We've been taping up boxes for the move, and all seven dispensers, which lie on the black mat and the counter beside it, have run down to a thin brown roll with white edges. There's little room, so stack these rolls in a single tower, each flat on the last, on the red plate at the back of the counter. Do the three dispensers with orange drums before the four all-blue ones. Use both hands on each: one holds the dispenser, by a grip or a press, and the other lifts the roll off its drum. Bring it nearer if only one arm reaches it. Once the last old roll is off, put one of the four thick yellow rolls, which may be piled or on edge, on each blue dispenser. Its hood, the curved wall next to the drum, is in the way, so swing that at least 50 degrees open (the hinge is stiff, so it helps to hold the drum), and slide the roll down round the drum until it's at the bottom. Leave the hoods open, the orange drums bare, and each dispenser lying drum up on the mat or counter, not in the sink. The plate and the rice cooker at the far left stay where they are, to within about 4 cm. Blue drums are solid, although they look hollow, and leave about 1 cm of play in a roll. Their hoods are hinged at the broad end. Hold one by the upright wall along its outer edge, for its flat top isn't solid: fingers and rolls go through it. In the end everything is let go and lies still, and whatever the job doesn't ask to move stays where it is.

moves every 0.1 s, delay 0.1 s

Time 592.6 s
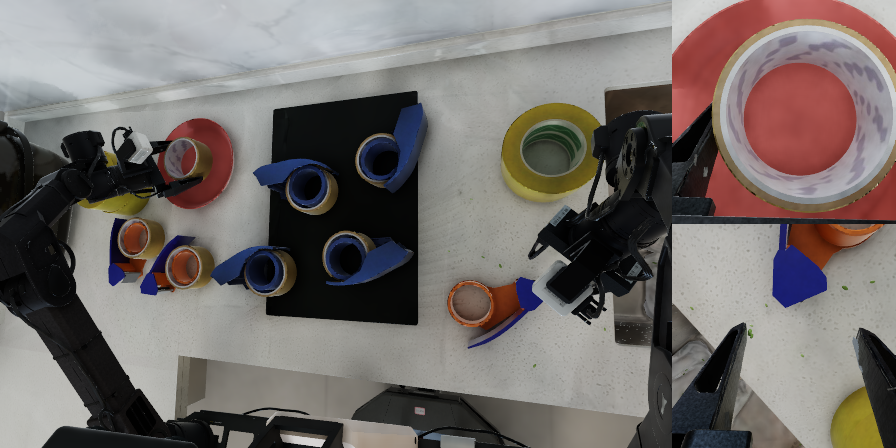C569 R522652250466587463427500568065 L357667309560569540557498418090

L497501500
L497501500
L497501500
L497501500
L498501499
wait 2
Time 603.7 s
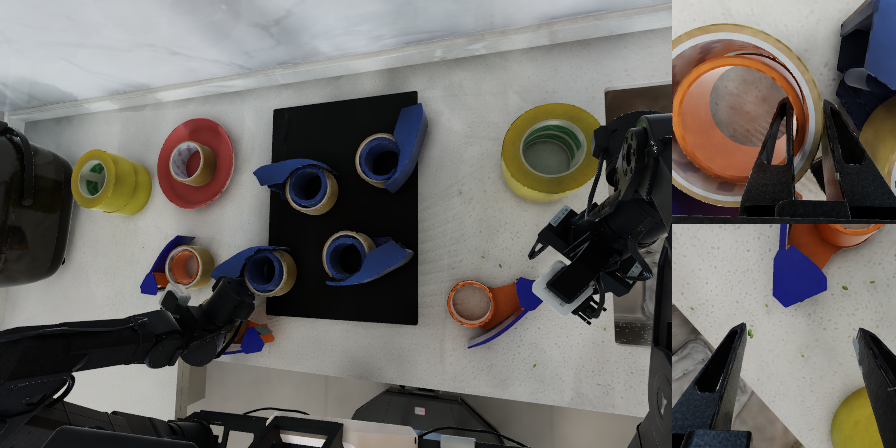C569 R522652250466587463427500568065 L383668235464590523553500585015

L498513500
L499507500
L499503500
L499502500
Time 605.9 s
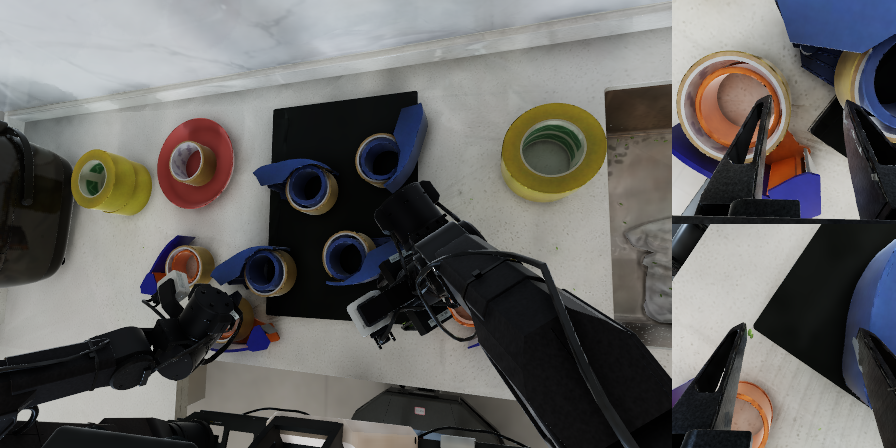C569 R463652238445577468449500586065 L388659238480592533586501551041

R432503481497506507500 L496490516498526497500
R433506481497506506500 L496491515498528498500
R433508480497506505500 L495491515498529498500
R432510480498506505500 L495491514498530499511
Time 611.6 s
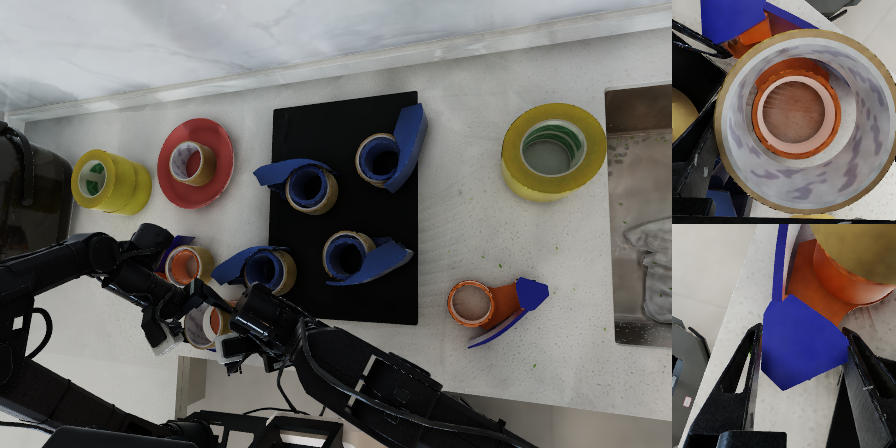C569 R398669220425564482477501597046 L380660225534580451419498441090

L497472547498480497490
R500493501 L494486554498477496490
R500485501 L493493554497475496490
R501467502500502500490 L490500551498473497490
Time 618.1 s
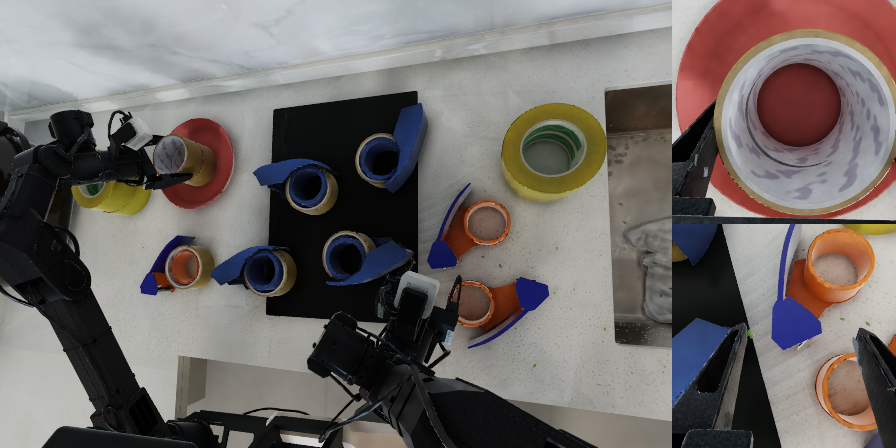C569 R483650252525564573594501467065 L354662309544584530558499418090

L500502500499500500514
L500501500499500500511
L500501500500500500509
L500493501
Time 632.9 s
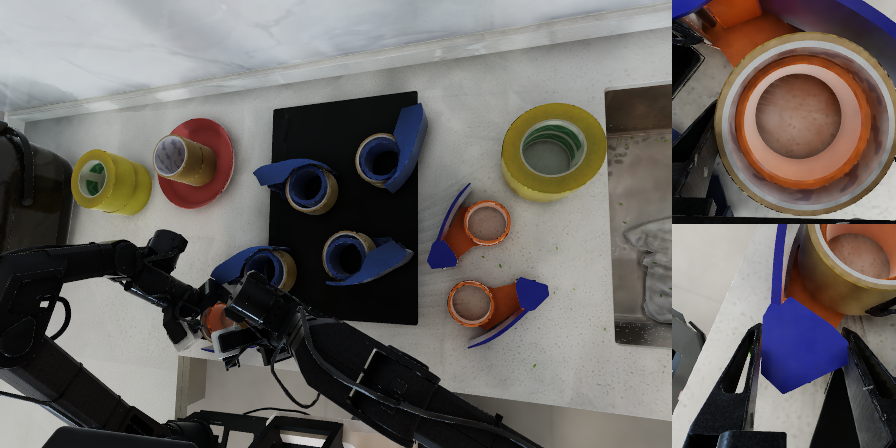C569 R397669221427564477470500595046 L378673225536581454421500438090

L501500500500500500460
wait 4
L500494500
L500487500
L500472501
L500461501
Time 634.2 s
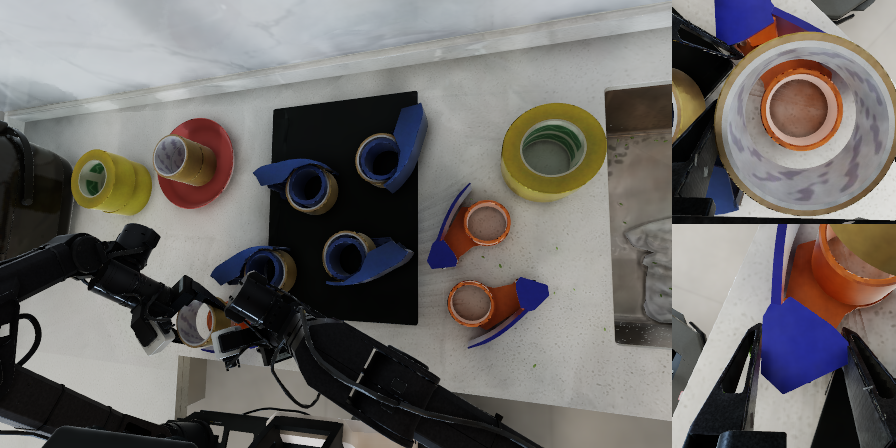C569 R397669221426564477470500595046 L379656226538580454424499435090

R497471501501499500490 L492475549501476500490
R493459502500497500490 L492480550501475500490
R479460505501496503490 L491484549501474501490
R468466510502495505490 L490485548501474501490
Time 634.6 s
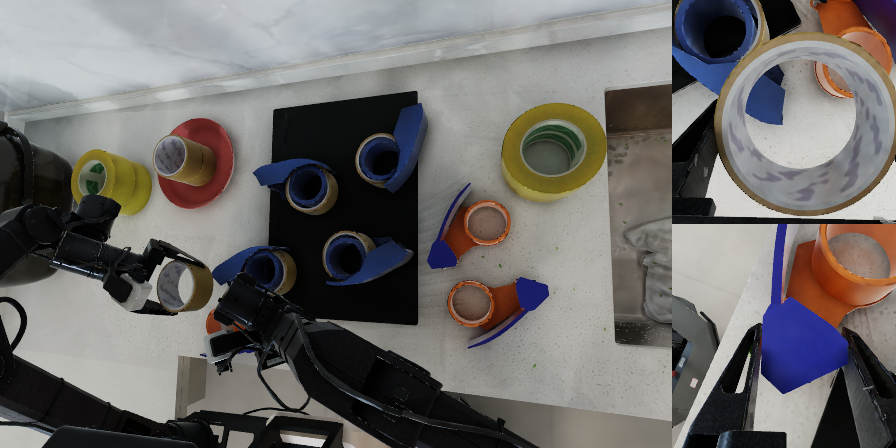C569 R397664220431567474467503594046 L376645245552580471454498411090

R463492508501496504490 L489488547501474500490
R464519502500497502490 L488490547502473500490
R476534496499497500490 L487493546502473501490
R487537493498497499490 L486494547502474502490
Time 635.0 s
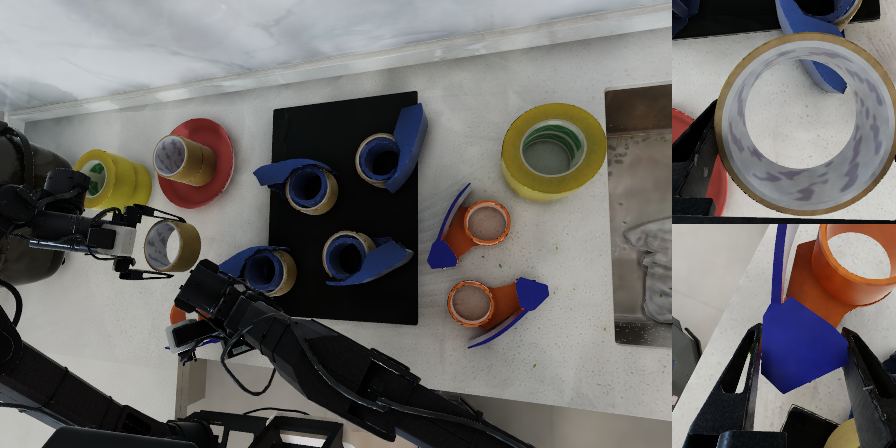C569 R383660224428564474465499593046 L373641263559581492491497400090

R495526495 L485496547502475502490
R498516499 L484498548502475502490
R499503503 L482500549502476502490
R500499504 L480502550502477503490
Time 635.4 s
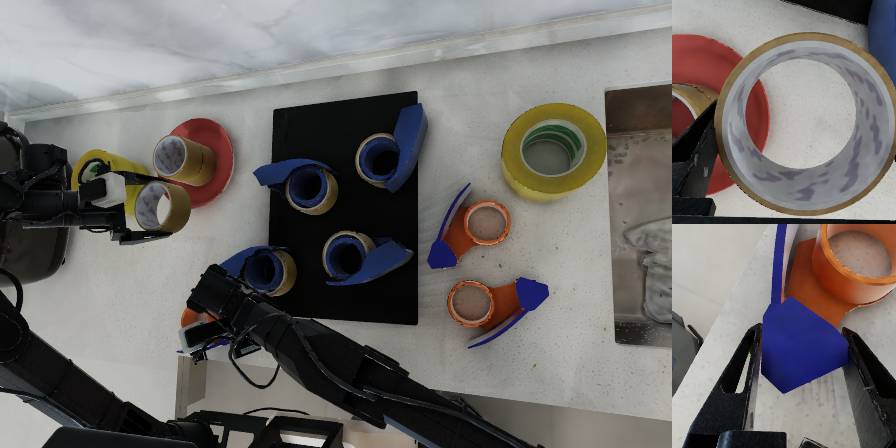C569 R381670222430565471462501592046 L367640281555582513529496404090

R500499503 L478505551501477503490
R500499503 L478506551501478503490
R500500503 L480507545501480503490
R501500503 L482507539501482502490
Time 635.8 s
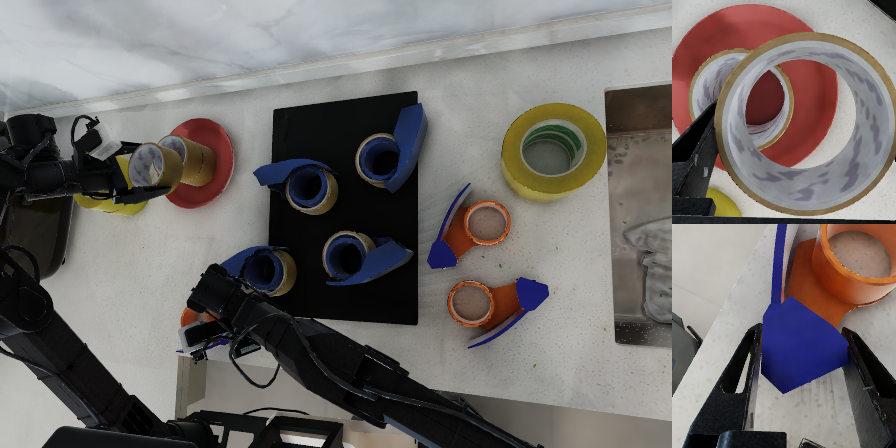C569 R381670222429564470462501593046 L359643301545584529559496419090

R501500502 L488505525501488501490
R500499502 L493503514501493501490
R500499502 L497500505501497501490
L499497503
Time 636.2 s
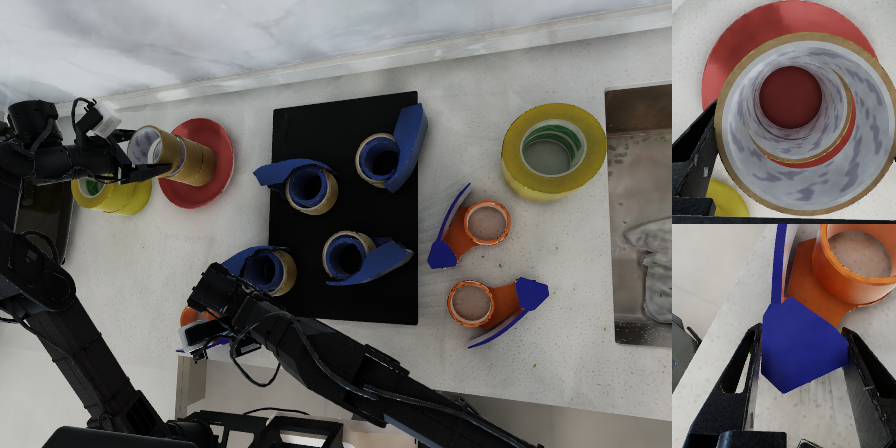C569 R381669222429564470462501592046 L354646309539585535571496429090

L500496500
L500497499
L500497499
L500497500
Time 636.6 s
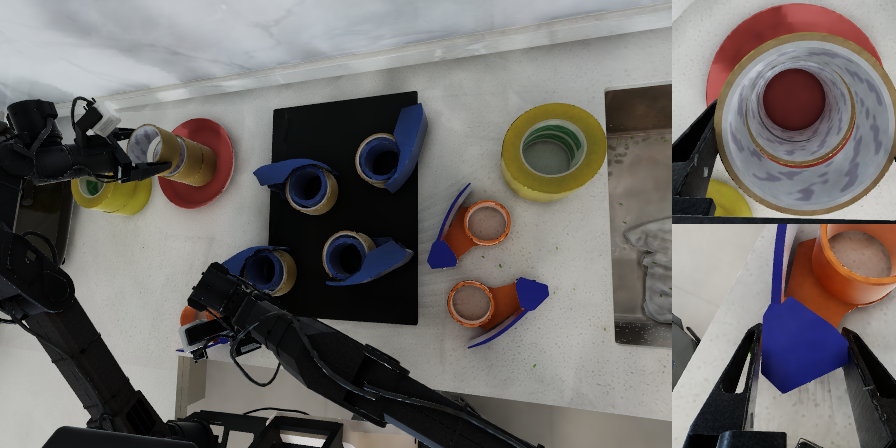C569 R381669222429564470462501593046 L354646309539585536571498430090

L500497501
hold
hold
hold
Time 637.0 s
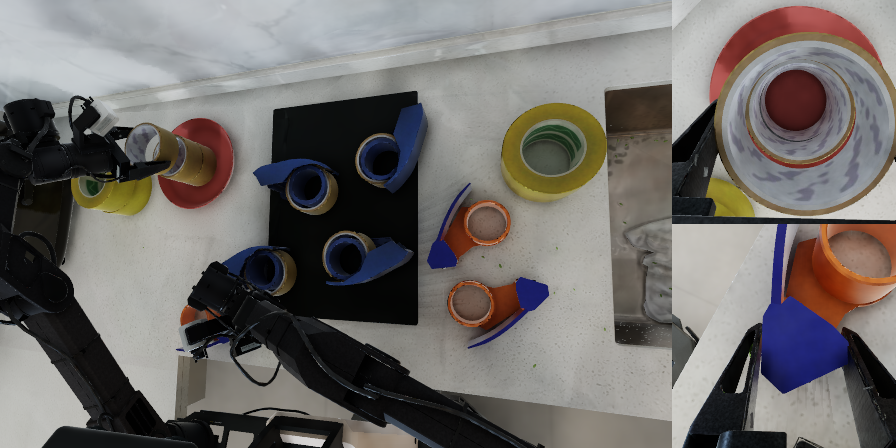C569 R381669222429564471462500593046 L354645310538585537571499429090

hold
R500500499500500500521 L500504499
R500500499500500500521 L499506500
R504494501500500500517 L499512499
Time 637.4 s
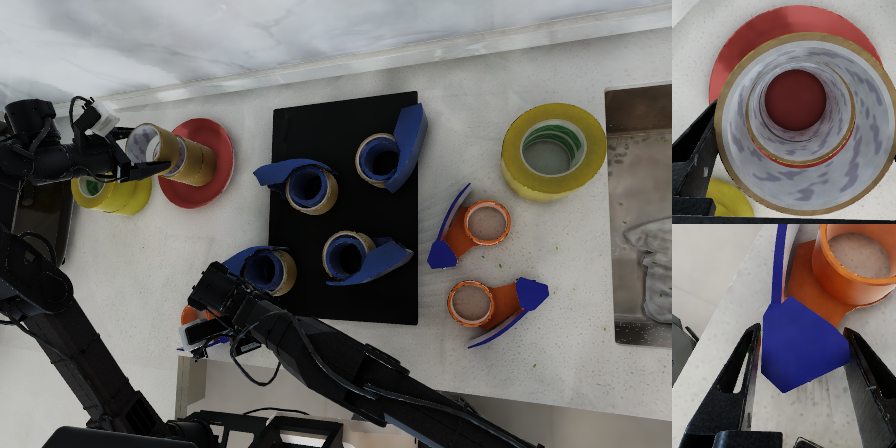C569 R381670222429564471462500593056 L354646310538585537571498429090

R509488503 L499515500
R518474508 L500514499
R523460514501501503500 L500510499
R533452524500505506500 L500504500
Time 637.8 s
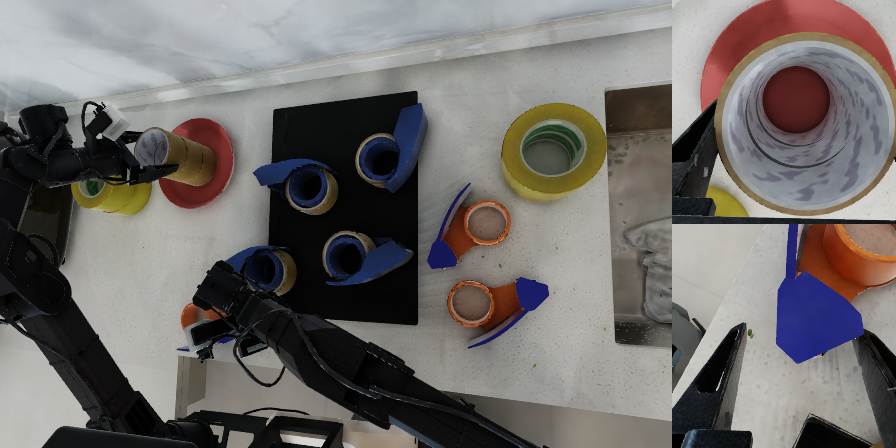C569 R385669222431566470462502592065 L354651309538585536571498429090

R540449532499509509500 L500503499
R545454542499514510471 L500502499
R545459547499517511471 L500502499
R540471551500520511473 L500502499
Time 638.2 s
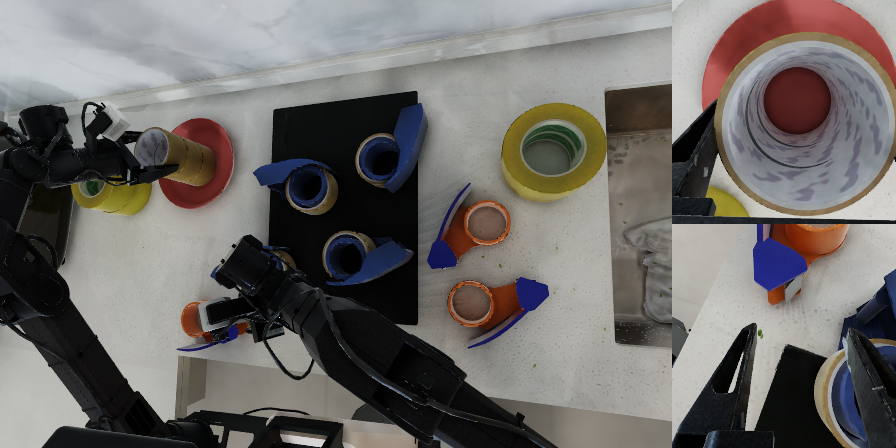C569 R399656233424560475471502596053 L354651310538585537571499429090

R535483552501522510487 L500503499
R523498547501520508494 L500502500
R515511542500518506500 L500502500
R504517526500512503500 L500503500
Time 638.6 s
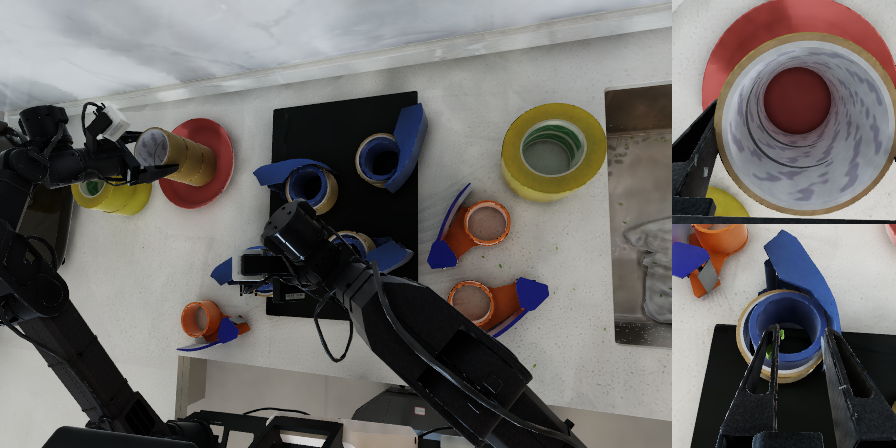C569 R411650256412547502502500600026 L354651310538585537571499429090

R498521512499506501500 L500502500
R496514501
R497507498 L500502500
R498500499 L500502500
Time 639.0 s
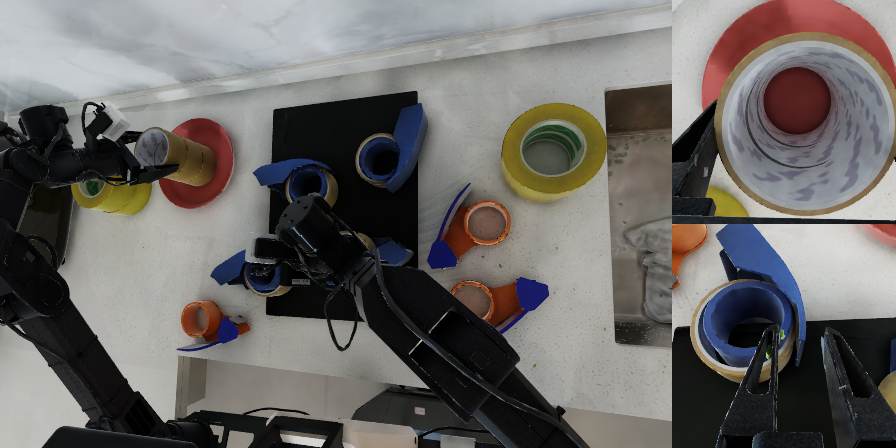C569 R411655261412546509510500599026 L354651310538585537571499429090

R498498499
R498499499
R498499499
hold
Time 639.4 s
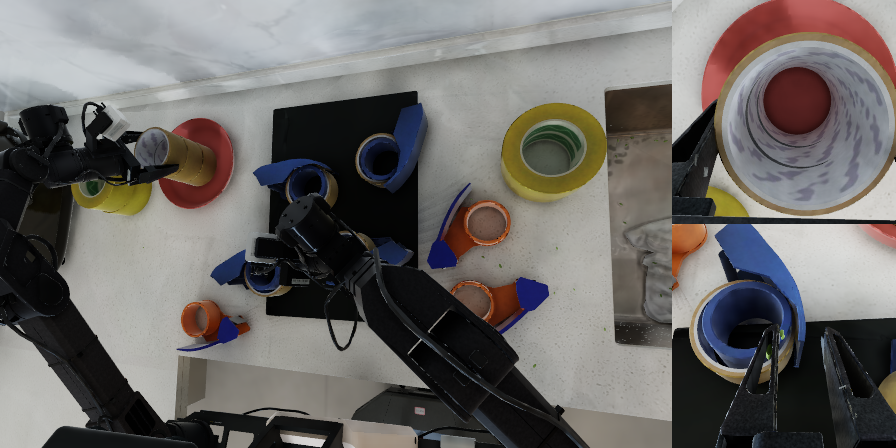C569 R411655261411546509511500599026 L354651310538585537571499429090

hold
R497504501 L500501500500500500514
R494508503500499500500 L500501499500500500511
R491515503500498500500 L497495497500500500509
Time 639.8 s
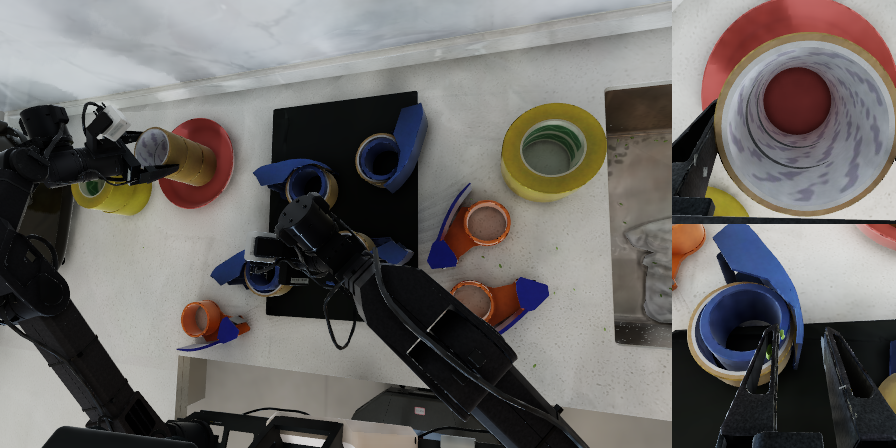C569 R410656262411545510511500599026 L354652309539585537571498429095

R489519503 L494482495
R490519501 L488467492
R492516499 L482456489
R496509498 L483460491503499501500
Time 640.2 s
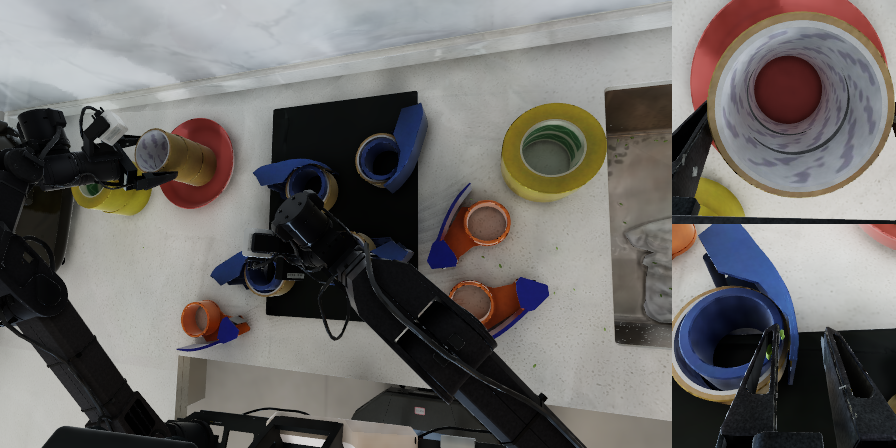C569 R406660263411544509510500600026 L352649306539585534570496429100

R499505499 L487468494503499501500
R500501499500498500474 L494481498
R500500499500499500474 L496488500
R500500499500499499488 L498492500
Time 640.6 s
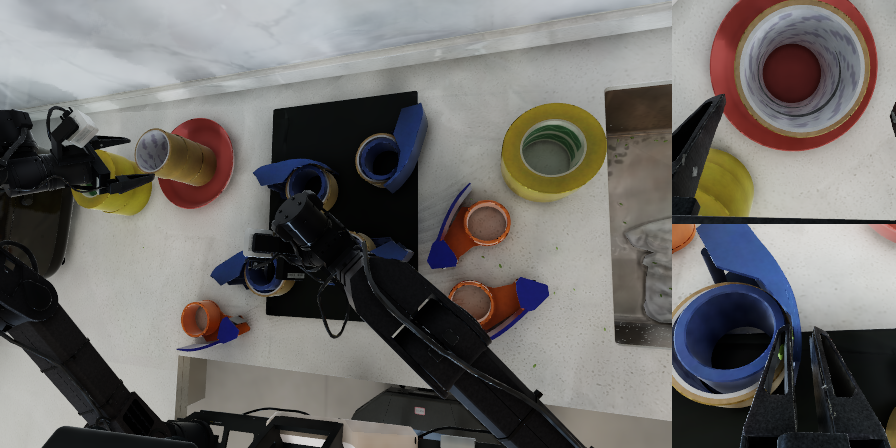C569 R406662263411545508509501600007 L349640304539585535571497430100

L498493500
L498493500
L498492501
L498494500
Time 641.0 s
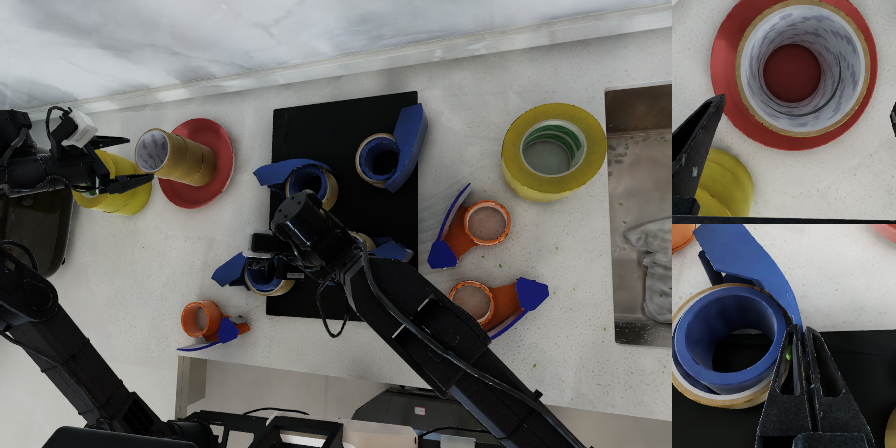C569 R406662263411545507508501600003 L349640304539585535571497430100

L499496500
L499497500
hold
hold
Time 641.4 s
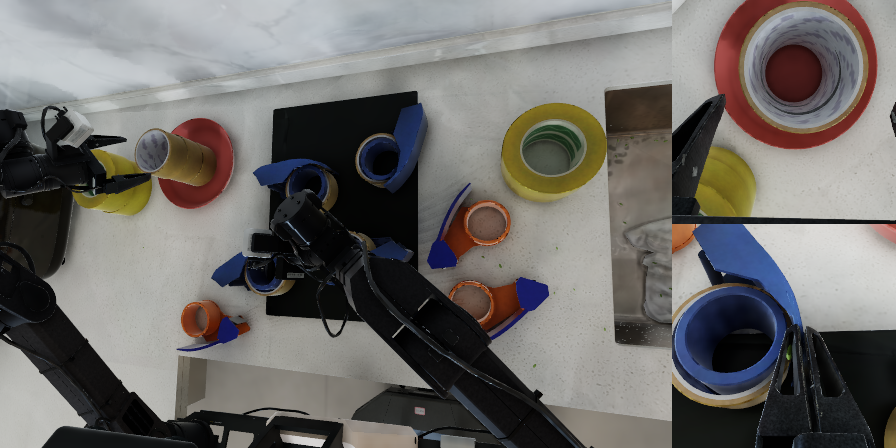C569 R406662263411545507508500600003 L348639304538585537571498430100

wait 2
R500494500 L502498498
R500488500 L504497495
R497476503500504501498 L508493489501499499500
R493463506501507502498 L512490484502498498500
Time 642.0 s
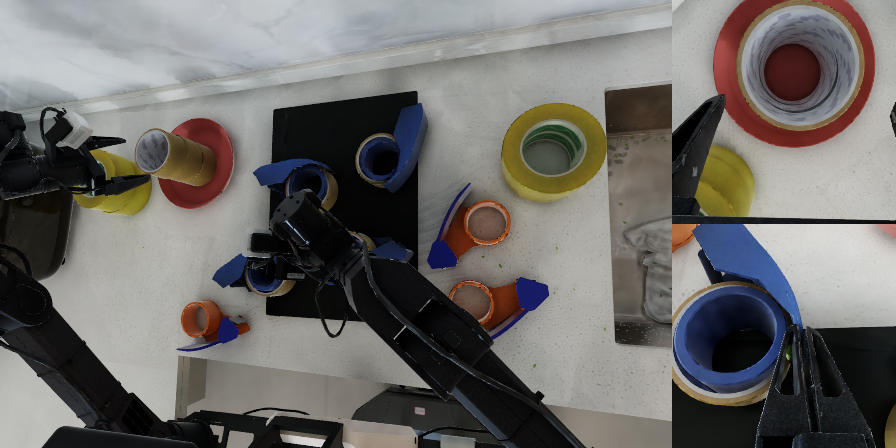C569 R406661263412547507509501600003 L349638302538585537571499430100

R482460514502515503498 L516488476503498496500
R472461522503522504498 L519488471504497495500
R467477523503525505498 L519494466505496493500
R467495519502526504498 L518498464506496493500
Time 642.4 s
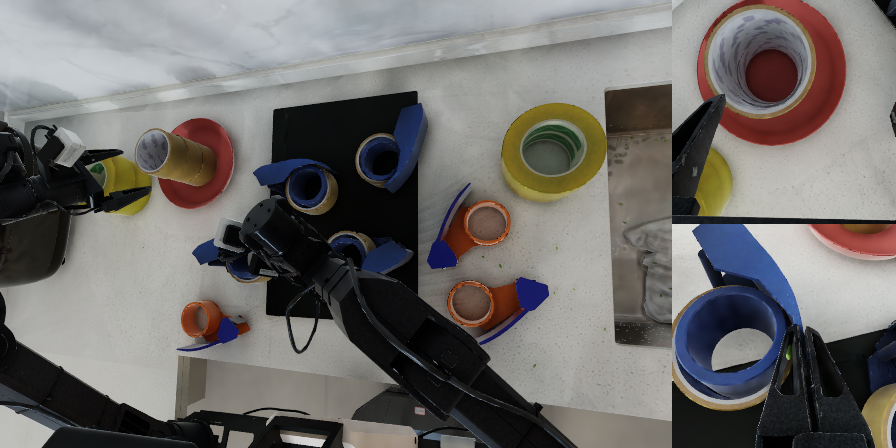C569 R401651269418548530534500594003 L354633295541580544574499433100

R473519513501521502498 L515510460505496494500
R477533507500516502498 L513518457505496495500
R486533503499509502498 L516529452502496497500
R491528499500503502498 L520536447499496499500
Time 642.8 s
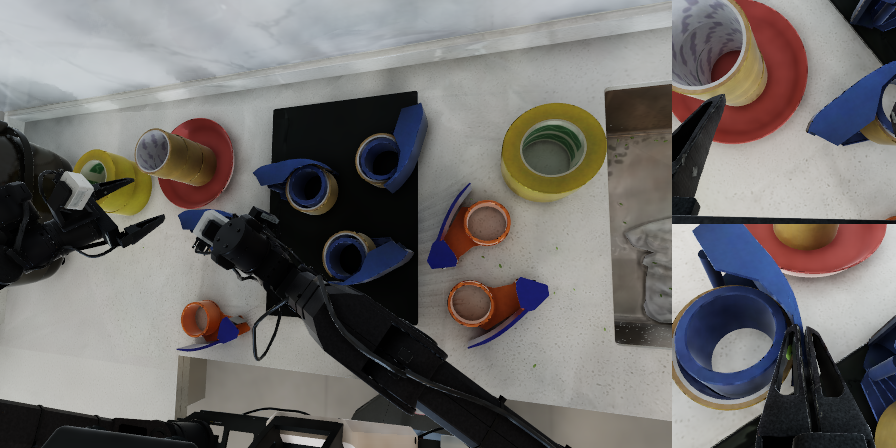C569 R393657275429547553559499581003 L361636281544572554577500437100

R495516499 L526540446498497500500
R497510501 L531542447497499500500
R498505501 L530539458497500500500
R499504500 L527534469
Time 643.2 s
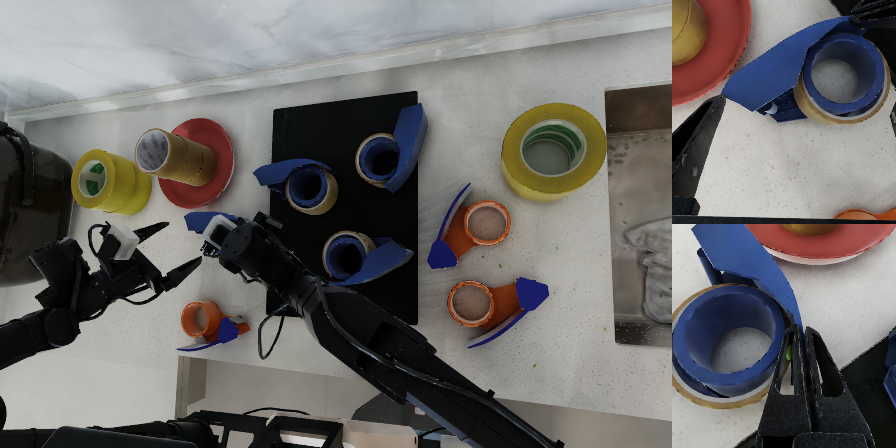C569 R391662275429545554561500580003 L370651263541572555580500440100

R500502501 L519524484
R500502501 L513518492
R499502501 L506509498
R500502501 L503504498
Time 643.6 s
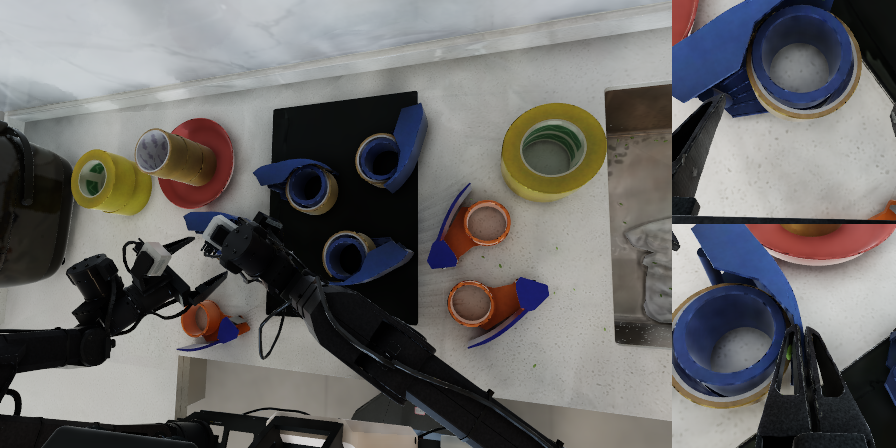C569 R391662275429545554561500580003 L376659258541573555580499440100

L502502498
L502501499
L502501499
L501501498
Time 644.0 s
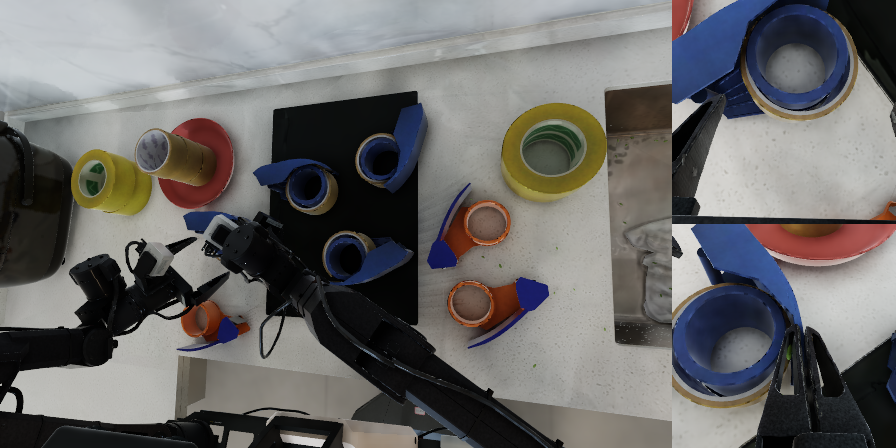C569 R391663275429545554561500580003 L377659258542573554580499440100

hold
hold
hold
hold
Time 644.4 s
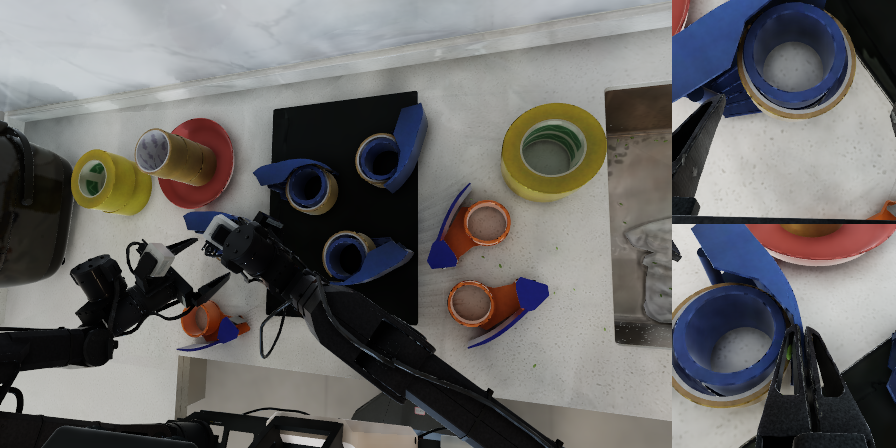C569 R391663275429544554561500580003 L377660257542573554580499440100

L502506504500498500500
L503511509
L506515508
L507514508
L508514509
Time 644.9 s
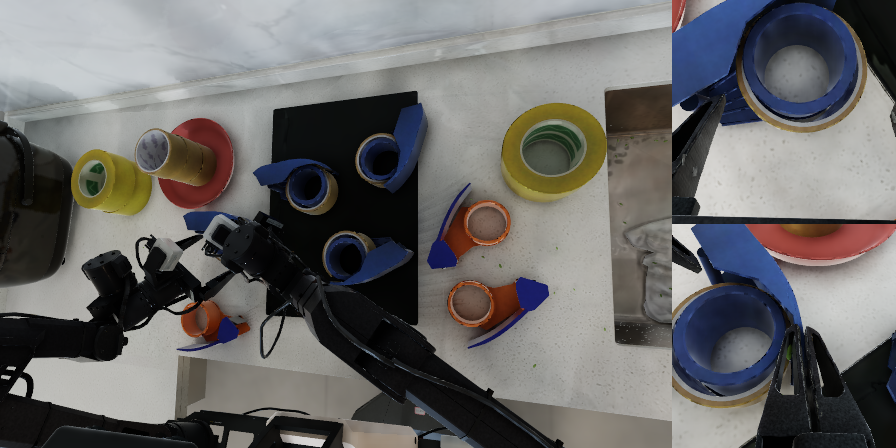C569 R391663275429544554561501580003 L378663260540573555581499442100

L508514511
L508515512
L508515513
L507513511
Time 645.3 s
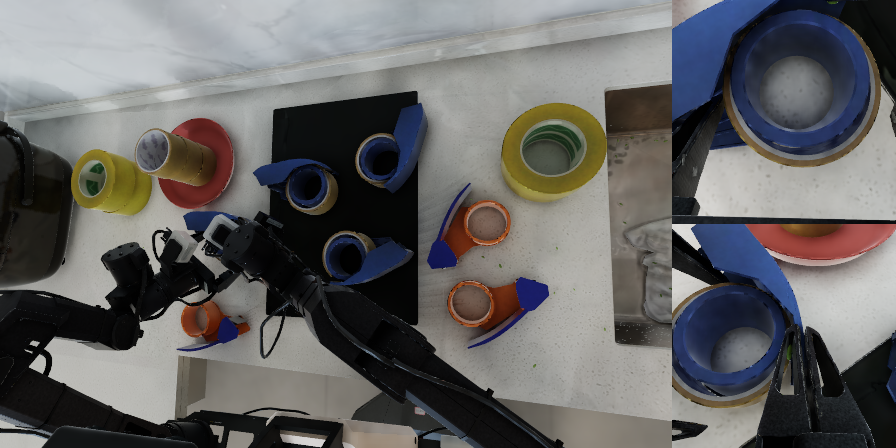C569 R391663275429544554561501580003 L381670264540574554581499442100

L505511510
L503506507
L501502504
L500499503501499500460
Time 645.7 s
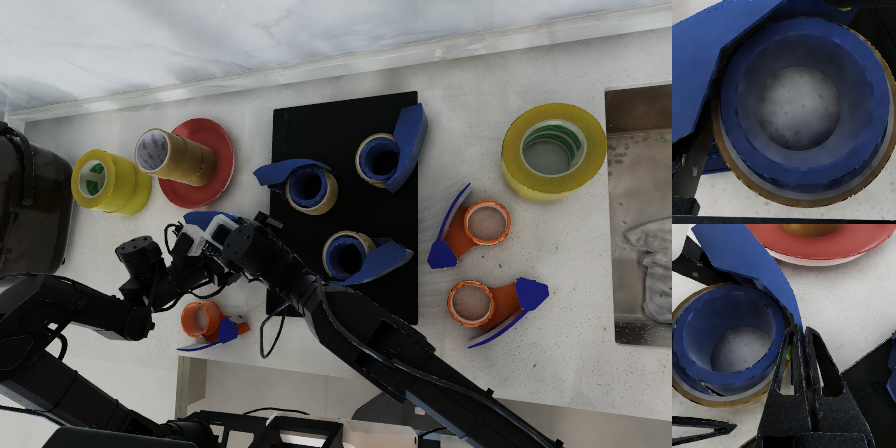C569 R391663275429544554561501580003 L383673266541574554581498441100

L500499503501499500460
L500499502500500500460
L500499501500500500460
L500499501500500500460
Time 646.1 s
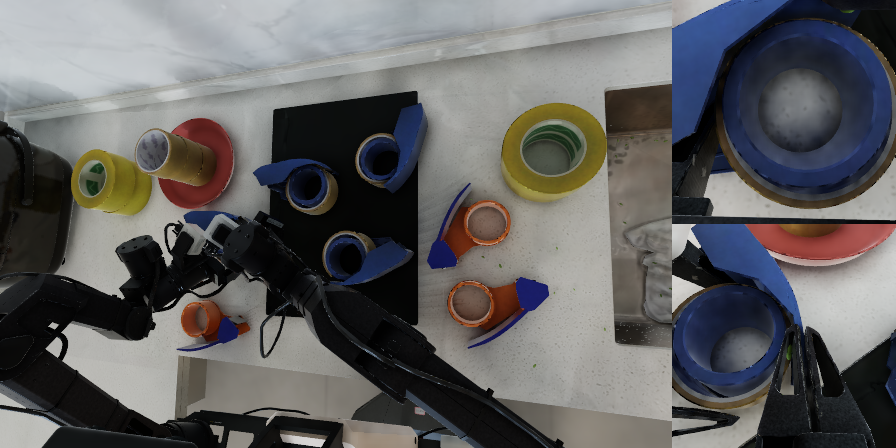C569 R391663275429544554561501579003 L383673267540574555581499442092

hold
hold
hold
hold
